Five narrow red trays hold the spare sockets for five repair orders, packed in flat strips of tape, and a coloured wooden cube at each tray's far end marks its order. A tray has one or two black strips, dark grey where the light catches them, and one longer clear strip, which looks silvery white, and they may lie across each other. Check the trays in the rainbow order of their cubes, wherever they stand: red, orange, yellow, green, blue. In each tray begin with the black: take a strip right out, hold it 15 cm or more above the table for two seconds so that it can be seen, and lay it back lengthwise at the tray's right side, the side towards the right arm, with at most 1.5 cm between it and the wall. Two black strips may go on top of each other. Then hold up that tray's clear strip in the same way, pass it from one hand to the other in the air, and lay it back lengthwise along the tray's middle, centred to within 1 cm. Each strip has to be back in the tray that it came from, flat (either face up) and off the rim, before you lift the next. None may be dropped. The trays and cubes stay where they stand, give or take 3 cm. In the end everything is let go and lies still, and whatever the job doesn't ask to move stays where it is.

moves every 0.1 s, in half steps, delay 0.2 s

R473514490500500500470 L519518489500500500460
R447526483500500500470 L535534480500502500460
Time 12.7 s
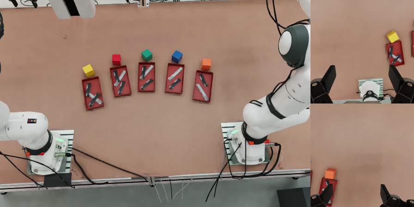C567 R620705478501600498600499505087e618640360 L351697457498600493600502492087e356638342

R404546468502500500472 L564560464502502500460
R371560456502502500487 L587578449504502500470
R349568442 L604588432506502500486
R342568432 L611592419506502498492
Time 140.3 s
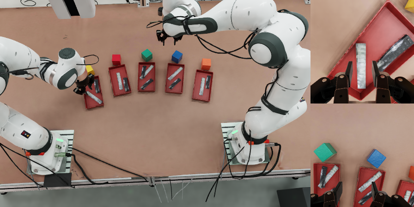C567 R516758452500600500600500503057e595648372 L400795399499600499560502580036e366638338

L504522504
L504512504
L502506502
hold
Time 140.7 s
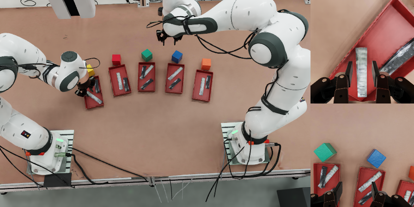C567 R516758452500600500600500503057e595648372 L400800399499600498561502580036e369639344

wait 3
L500506500
L500510500
L500516500
L500520500
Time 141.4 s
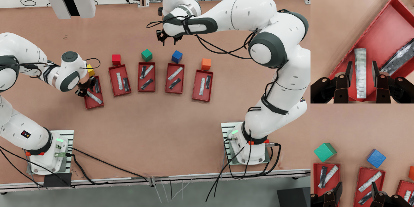C567 R516758452500600500600500503057e595648372 L401801399499600498561502579036e370640345

L500518500
L500512500
L500506500
hold
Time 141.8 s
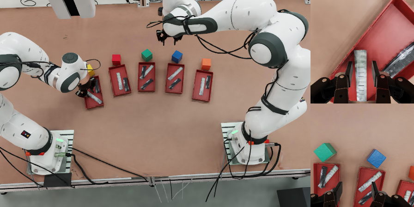C567 R516758452500600500600500503057e595648372 L401803399499600498561502579036e371641347

hold
hold
L500500500500500502464
L500500500500500502464
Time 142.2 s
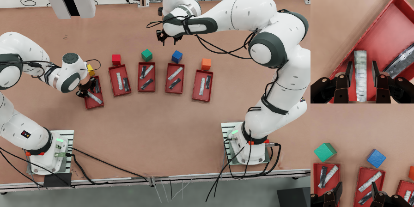C567 R516758452500600500600500503057e595648372 L401804399499600498561502579036e371641348

R483500489504498502500 L500500500500500500466
R467500476510494503500 L498502496498500500481
R441498452518490505500 L498502496498500500481
R424498433526486506500 L498502496498500500481
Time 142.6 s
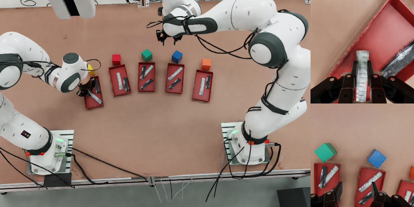C567 R515757452500600501600500504057e595648371 L401803400499600499561502579019e371641348

R409496412534482506500 L498482496
R402492402538480508500 L498464496
R398490395540478508500 L498420496500508500490
R398490395540478508500 L498376498500514500490
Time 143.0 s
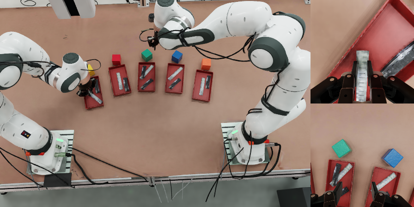C567 R501758444495599513599503511057e592647367 L401803400499600498561502579019e371641347

R398490399540478508500 L505332510502526496490
R396492403540478508500 L511306523506534494490
R394492405539478510500 L527316554506540492490
R391492409539478510500 L539340581506542492490
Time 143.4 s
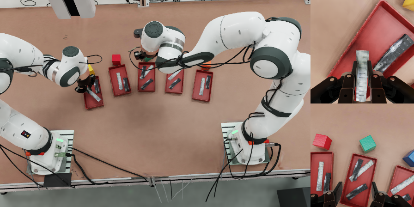C567 R483757428488594532597504523057e589645360 L401792401497600496566505575019e366638339

R387496411539478510500 L550374603504542494490
R381502412537478510500 L557402618502542496490
R371506418537478510500 L553430608500536498490
R362508425537478510500 L548452593498532500490
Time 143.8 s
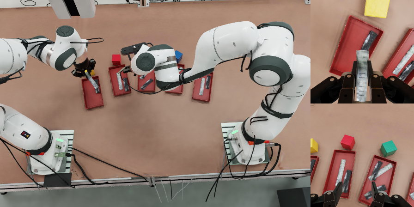C567 R468755411478584549594504535057e584646355 L406769413499600500580500560019e359636327

R351512449530484506500 L534476562496522500490
R342516466522490503500 L522490535496514500490
R344520502514496501500 L513496515496508500490
R348524531508500501500 L508494504
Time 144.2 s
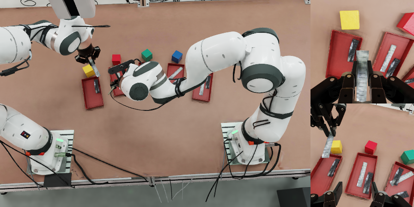C567 R450755397468574559589502546057e575650353 L412762425500600501587500549019e362636332

R374530560506500500500 L506490500
R395532578 L504486500
R423530581504500496500 L504488500
R439524576504500496500 L504490500
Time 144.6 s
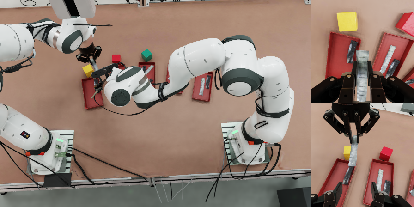C567 R432756397466572561589502546057e563660355 L412762427499600500588501547019e363637335

R452518565 L504494498
R458516557 L502498496
R467516550 L500498496
R471518544
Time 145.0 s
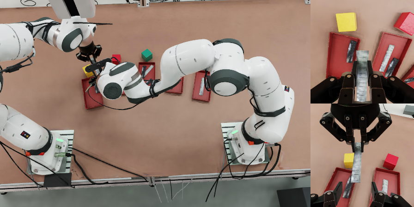C567 R425759406466571562589502546057e557668359 L413761427500600500589500546019e363637335

R474518538
R476518535
R480516527
R487516521
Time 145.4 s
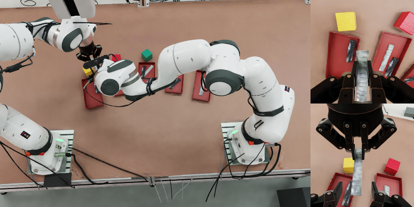C567 R422759411466570563589502546057e555671360 L413761427500600500589500546019e363637335

R491516517
R493514516
R493514514
R493514514
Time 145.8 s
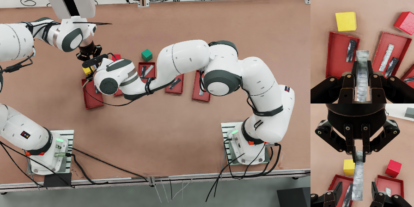C567 R421759412466570563589502546057e554673361 L413761427500600500589500546019e363637335

R493512514
R495510510
R498506504
hold
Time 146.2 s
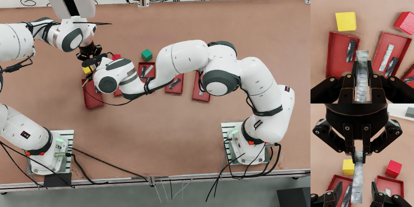C567 R420761414467571562588501547057e554674362 L413761427500600500589500546019e363637335

R500498496
R502496494
R502496494
R502496496
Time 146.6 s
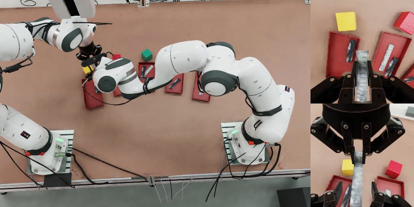C567 R419762415467571562589500546057e553676362 L413761427500600500589500546019e363637335

R504498498
R504498500
R504498500
R504498500
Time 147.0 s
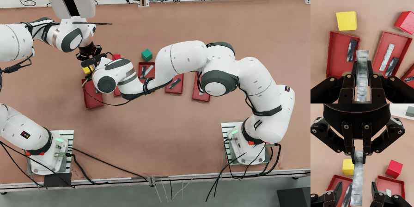C567 R419761414467571562589500546057e553676362 L413761427500600500589500546019e363637334

R504498500
R504498500
R504498500
R504498500
R504498500
R504498500
R504498500
R504498500500500500460
R504498500500500500460
R504498500500500500460
R504498498500500500460
R502500498500500500474
